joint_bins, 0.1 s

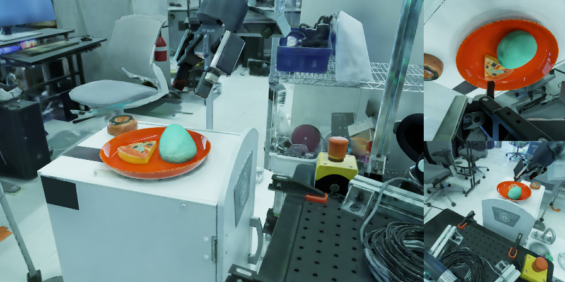R joints 8 -2 -23 -141 47 137 -103, 499 -41 111, 25 46 -85, -81 57 8, 77. Camera 242 476 278, 35 -84 -41, -92 -38 0

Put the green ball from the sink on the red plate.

129 128 127 128 128 128 128 223
